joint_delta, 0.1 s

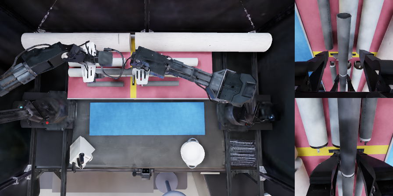R joints -21 35 -34 0 88 159, 186 30 134, -1 -1 -100, -100 -1 1, 22. L joints 41 -14 29 -14 60 44, 183 195 182, 1 -34 -94, 100 2 0, 57. Camera 1 1 861, 8 0 -100, 1 -100 1

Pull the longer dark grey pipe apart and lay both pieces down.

R500500500500501500478 L499499504501494504501
